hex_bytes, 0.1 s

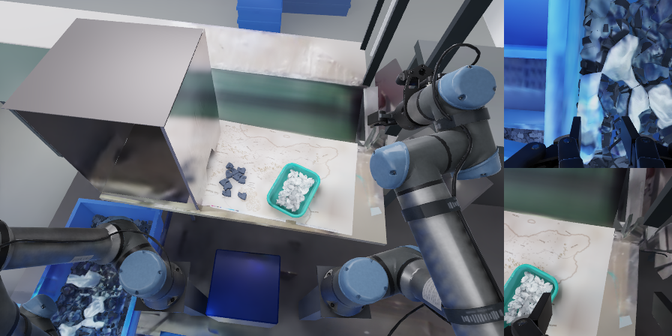R 379 602 511, 3 88 48, 100 -1 -4, 88. L -678 1119 -19, 1 100 1, 3 -1 100, 37. Camera 1035, 0 85 52, 100 0 0

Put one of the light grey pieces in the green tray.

80080080080080080000081D8D97EB7FE7FF780943
